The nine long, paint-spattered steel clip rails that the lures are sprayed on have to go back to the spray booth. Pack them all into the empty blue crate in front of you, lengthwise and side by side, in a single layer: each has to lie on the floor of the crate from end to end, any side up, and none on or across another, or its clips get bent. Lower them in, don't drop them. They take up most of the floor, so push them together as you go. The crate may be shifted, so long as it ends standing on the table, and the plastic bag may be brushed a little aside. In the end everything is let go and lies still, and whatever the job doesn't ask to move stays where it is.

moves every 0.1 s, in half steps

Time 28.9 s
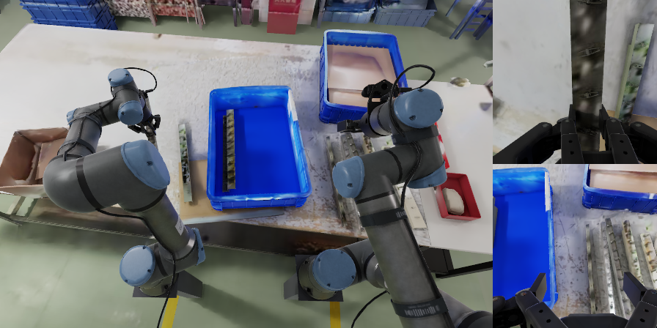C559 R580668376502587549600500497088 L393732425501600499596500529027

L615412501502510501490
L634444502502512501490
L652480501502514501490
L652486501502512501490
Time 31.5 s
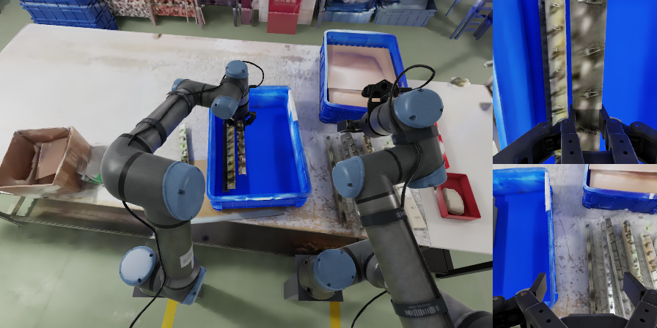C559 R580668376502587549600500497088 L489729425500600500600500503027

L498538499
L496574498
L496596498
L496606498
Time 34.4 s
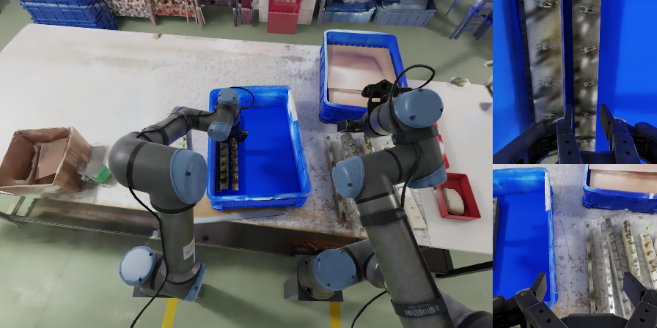C559 R580668376502587549600500497088 L480756425500600500600500503035

L486360498
L451362488500498500500
L421378482500494500500
L382424472500490500508
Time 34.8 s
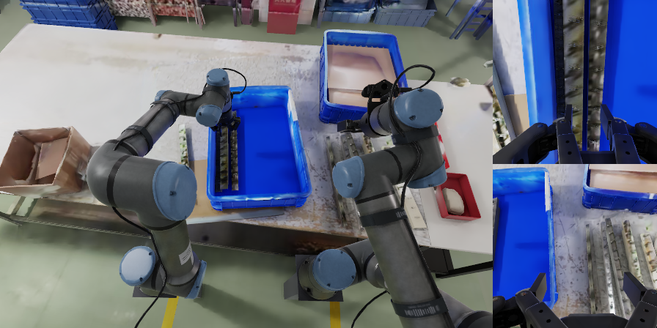C559 R580668376502587549600500497088 L470733423500600500600500505035

L364454466500488500508
L351488463500488500512
L350494465502490501505
L351514463500490500510
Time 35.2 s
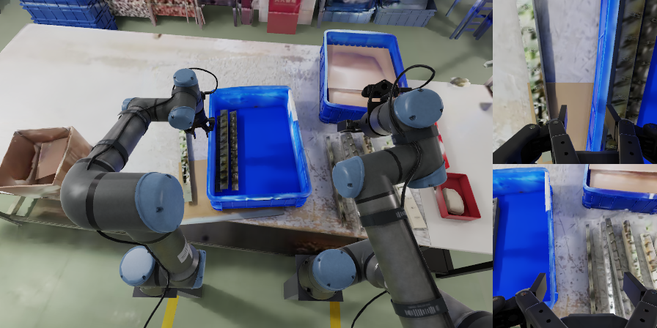C559 R580668376502587549600500497088 L444730416500600500599500512048

L353526464500488500506
L380564471500490500506
L405592477500494500500
L452600486
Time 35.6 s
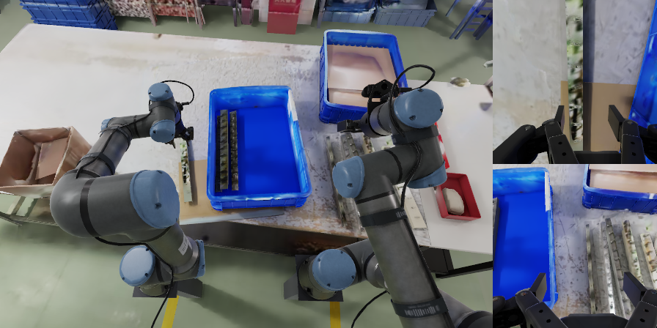C559 R580668376502587549600500497088 L423741411500600500598500517054

L477590492
L499556497
L501532498
L500510500
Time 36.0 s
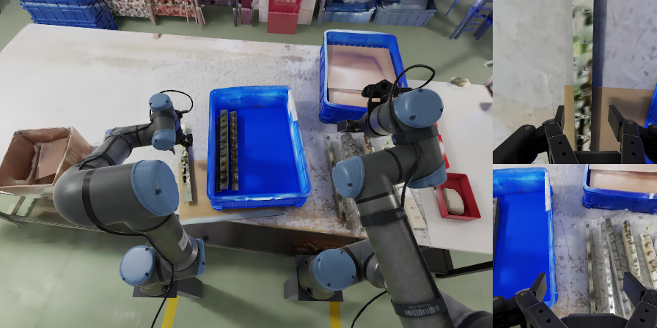C559 R580668376502587549600500497088 L422750411500600500598500517054

L500508500
L501504498
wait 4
L501522498
L501540498
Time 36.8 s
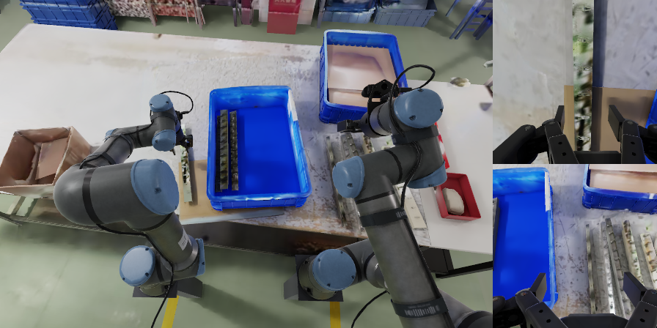C559 R580668376502587549600500497088 L422752411500600500598500517054

L501560498
L500564500
L500564500
L500560500
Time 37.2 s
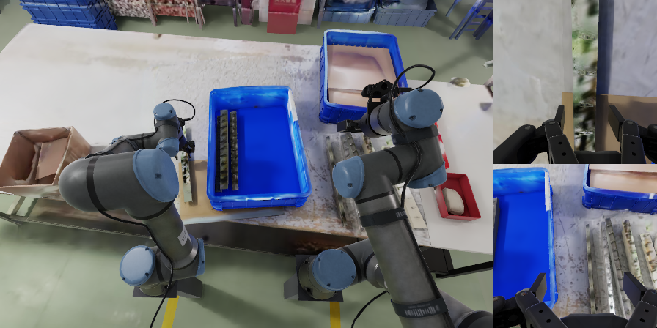C559 R580668376502587549600500497088 L422763410500600500598500517054

L501552498
L500548500
L500532500
L500522500
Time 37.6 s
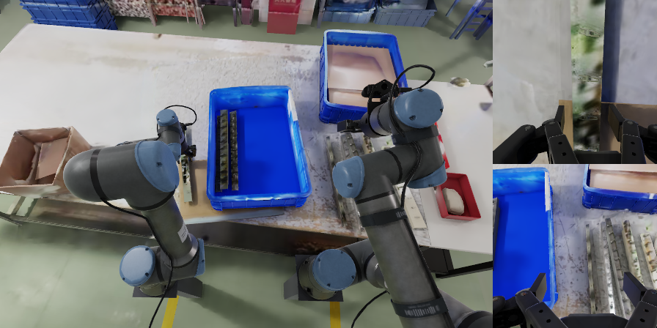C559 R580668376502587549600500497088 L422770410500600500598500517054

L500508500500498500481
L500506500500498500481
L500502500500500500460
L500500500500500500463
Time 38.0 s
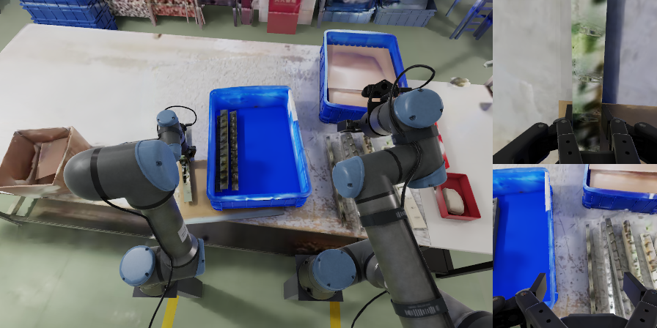C559 R580668376502587549600500497088 L422771410500600500598500518031

L500500500500500500466
L500500500500500500473
L500500500500500500473
L500500500500500500473
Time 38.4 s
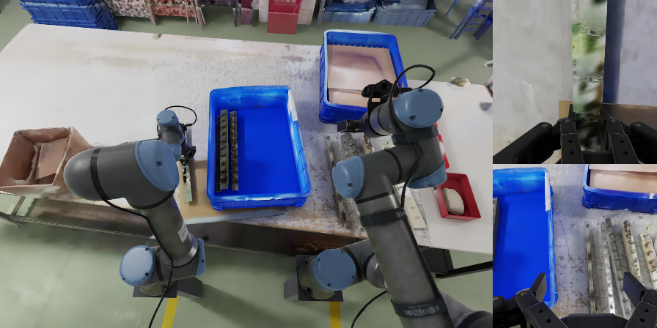C559 R580668376502587549600500497088 L422771410500600500598500518028

L500498500
L500494500
L500468500
L500444500
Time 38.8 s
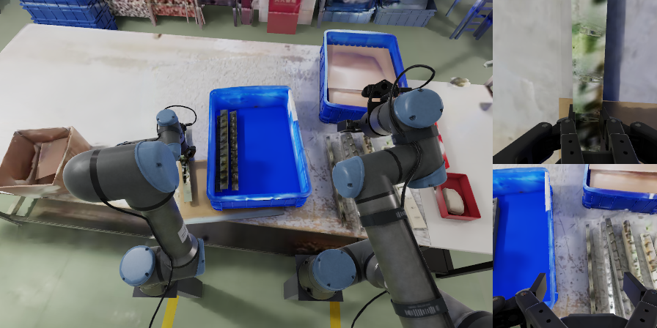C559 R580668376502587549600500497088 L422768410500600499598500518028

L498400504
L499376502
L502352505
L505350504
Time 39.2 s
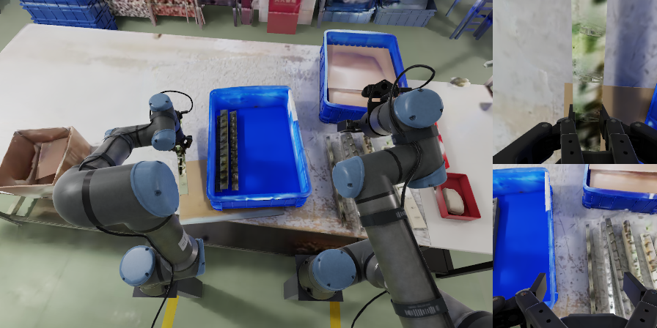C559 R580668376502587549600500497088 L422746410500600499598500518028

L537360511500502500490
L565370517
L611414525500508500490
L629446529502510501490
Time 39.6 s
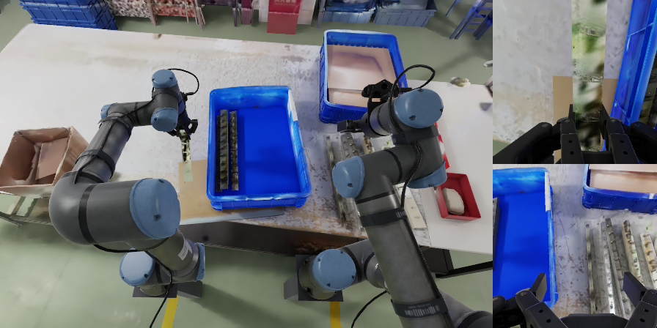C559 R580668376502587549600500497088 L435726413500600499599500515028

L647484532502512501490
L647494532500508500490
L649502533500508500490
L649500533500508500490
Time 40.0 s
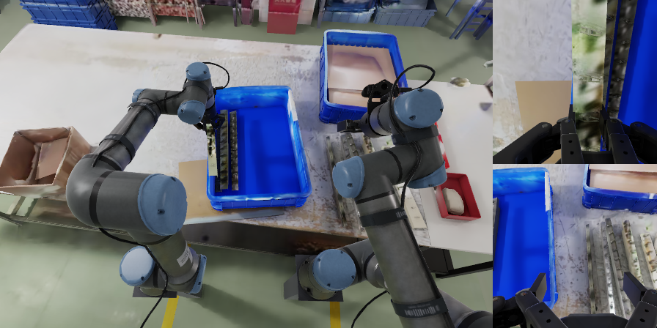C559 R580668376502587549600500497088 L461725419500600500600500510028

L649500533500510500490
L647500532500510500490
L627516528500508500490
L605532523500506500490
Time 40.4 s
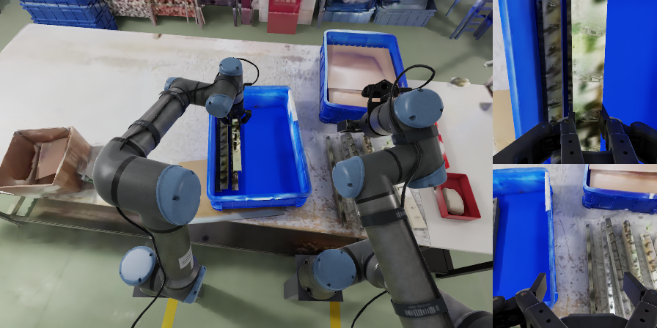C559 R580668376502587549600500497088 L486726424500600500600500504028

L557538513
L527532507
L502518501
L502512501
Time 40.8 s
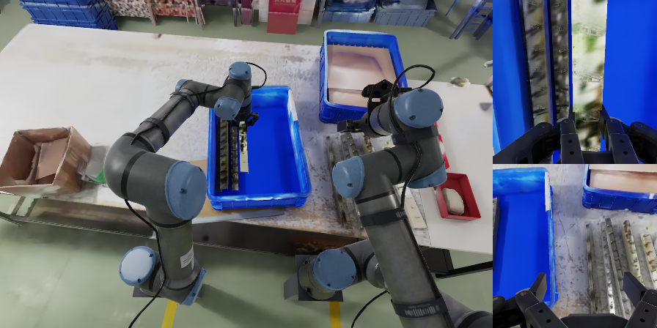C559 R580668376502587549600500497088 L491731425500600500600500503028

hold
hold
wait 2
L502520501
L500542500
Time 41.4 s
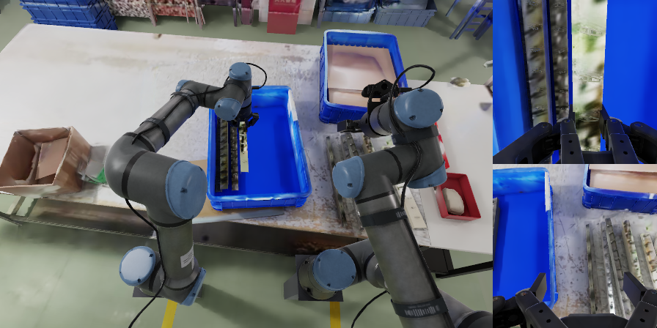C559 R580668376502587549600500497088 L491732425500600500600500503028

L498580499
L498602499
L498610499
L499604497
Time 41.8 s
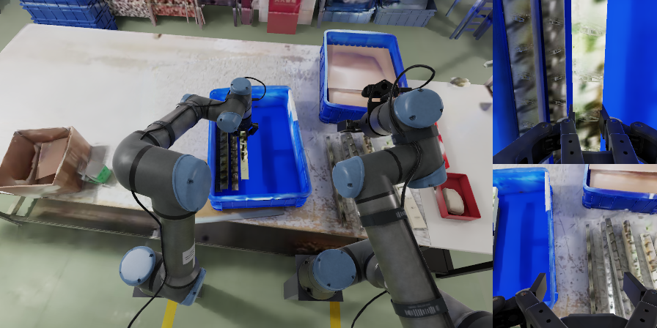C559 R580668376502587549600500497088 L491749425500600500600500503028

L499586497
L499574497
L498562499
L498560499
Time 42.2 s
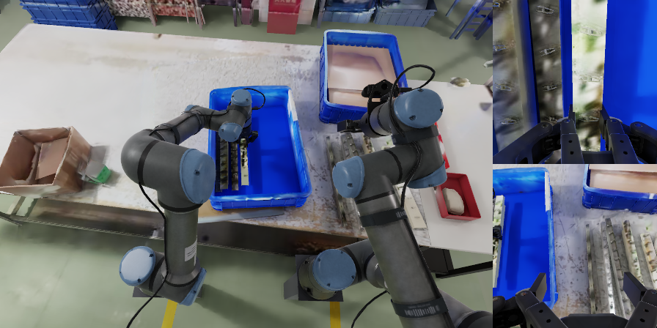C559 R580668376502587549600500497088 L491762425500600500600500503028

L490546498
L481532499
L475514498
L477506499
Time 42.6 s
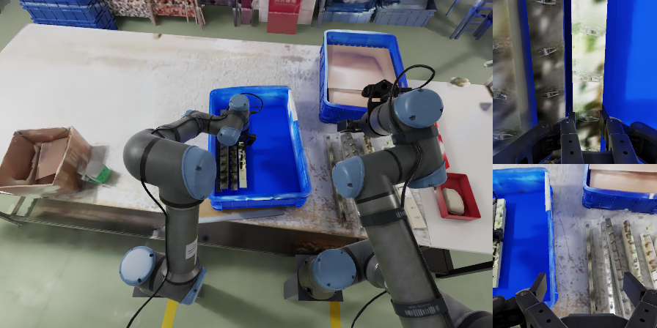C559 R580668376502587549600500497088 L489768425500600500600500503028

L484502497500500500514
L491496501500500500508
L497496501500500500508
L497496501
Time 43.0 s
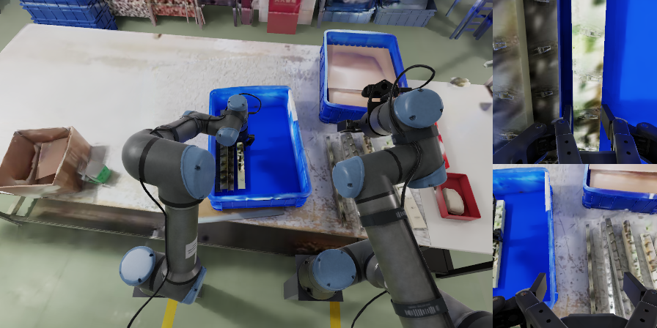C559 R580668376502587549600500497088 L487768425500600500600500503037

hold
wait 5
R502502501 L500496500
R503502499 L500490500
R506504500 L500460500
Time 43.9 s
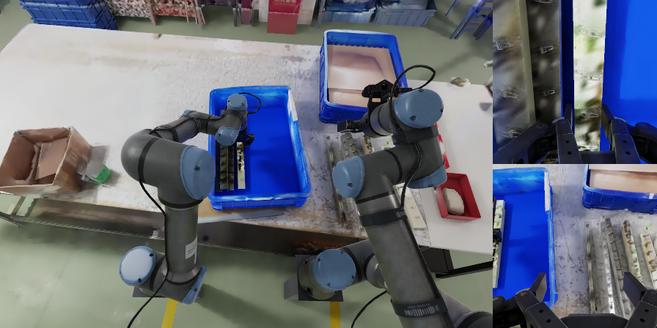C559 R580668376502587549600500497088 L487766425500600499600500503036

R509506499 L500434500
R534524501494498500500 L499392502
R556542500489498500500 L497372501
R591566500483496499500 L478358495
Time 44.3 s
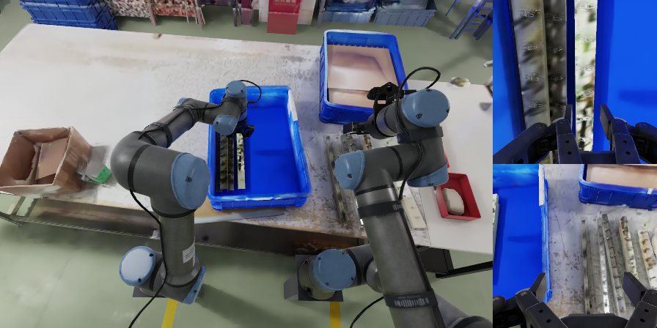C559 R587673376501589545600500498088 L486748425500600500600500503036

R607578498481496499500 L462362486
R624588500478494500500 L430378475500504500507
R624590500478494500500 L413392470501508498507
R626590499478494500494 L386420461500510500512
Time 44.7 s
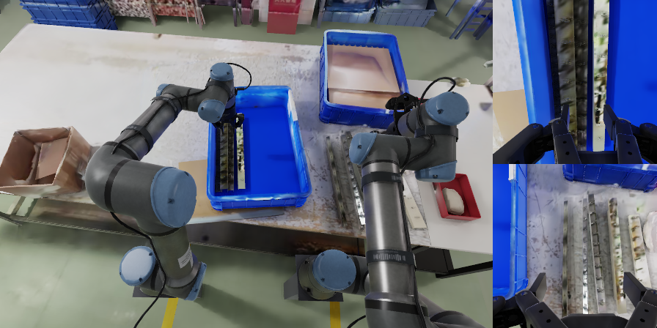C559 R608689376500594533600499502088 L474726420500600500600500500043

R624588500480496500494 L378438455500508500506
R624588500480496500493 L371450452500508500511
R624588500480496500500 L371452452500508500506
R624586498479494498500 L371452452500508500512
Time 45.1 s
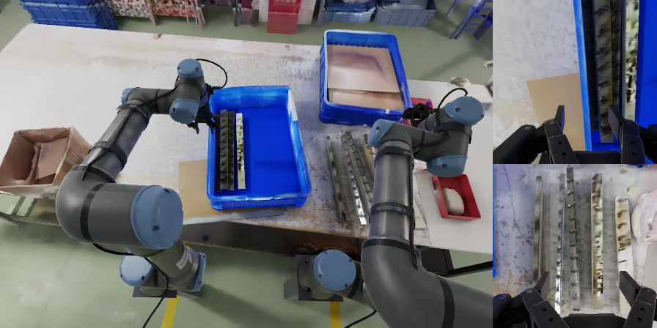C559 R630705376500598521600499504081 L451716412500600500600500495054

R626586499479494498500 L371454452500508500506
R624590500478494500500 L368452453500508500511
R622592499478494500500 L370454454500508500506
R611602499478494500500 L371452452500508500511
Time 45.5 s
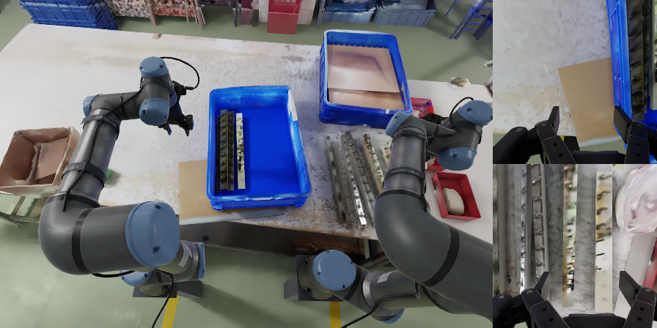C559 R652721376500600508600500508080 L427707403500600500599500490066

R603610498478494500500 L371454452500508500506
R574624499487498499500 L371452452500508500511
R556628500494500500500 L370454454500508500506
R524610499 L374454453500508500511
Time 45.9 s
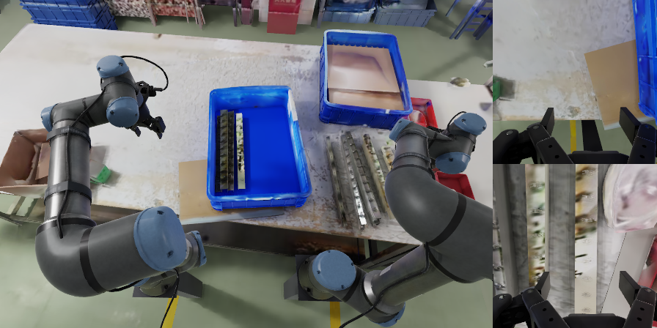C559 R665742376500600500600500510080 L404699395500600500599500485077

R513588499 L379454457500508500506
R501550498 L396460463500506500509
R501528498 L411466469500506500500
R501506498 L440478479500504500505
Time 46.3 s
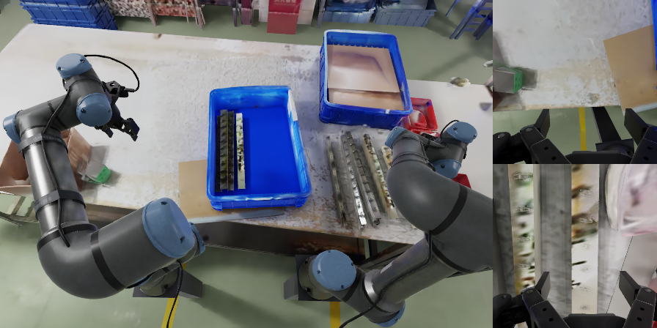C559 R666751376500600500600500510080 L386692388500600500598500481086

L456484486
L479492493
L488496497
hold
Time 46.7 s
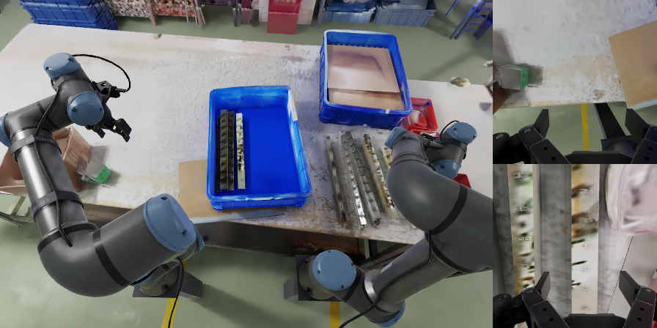C559 R666751376500600500600500510080 L381691387500600500598500480087

L497498501
L497498501
hold
L498500499
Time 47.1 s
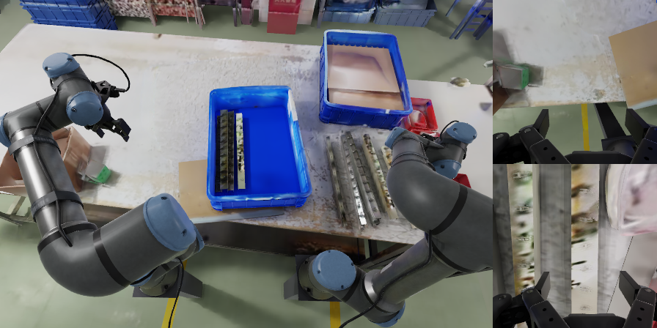C559 R666751376500600500600500510080 L381690386500600500598500480087

L498500499
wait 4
R502520501
R506540502
R507562503
R508566501
